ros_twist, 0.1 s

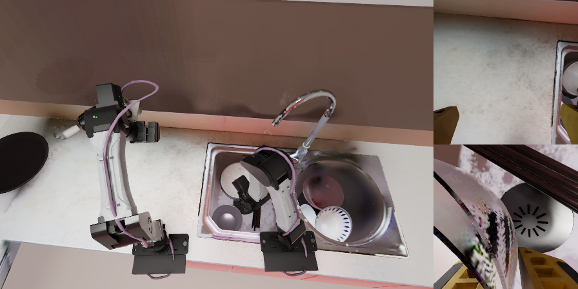R 221 -107 80, 38 4 -92, -88 -30 -37, 16. L 276 272 521, 47 -2 -88, 1 -100 2, 94. Camera -169 27 1145, 54 -1 -84, -2 -100 -1

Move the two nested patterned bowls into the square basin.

right_twist: {linear: {x: 0.004, y: 0.003, z: -0.003}, angular: {x: 0.00, y: 0.00, z: 0.00}}
right_gripper: {position: 0.000}
left_twist: {linear: {x: 0.000, y: 0.000, z: 0.000}, angular: {x: 0.00, y: 0.00, z: 0.00}}
left_gripper: {position: 0.094}
